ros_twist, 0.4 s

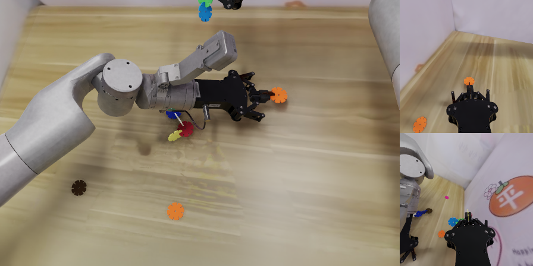R 566 -68 217, 21 95 -24, 83 -5 55, 1. L 437 -152 56, 19 -81 -55, -97 -25 5, 1. Camera 142 -219 713, 32 25 -92, 8 -97 -23

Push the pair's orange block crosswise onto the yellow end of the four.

right_twist: {linear: {x: -0.003, y: 0.018, z: -0.009}, angular: {x: 0.01, y: -0.07, z: 0.01}}
right_gripper: {position: 0.000}
left_twist: {linear: {x: -0.001, y: 0.024, z: 0.020}, angular: {x: -0.08, y: 0.11, z: 0.11}}
left_gripper: {position: 0.000}
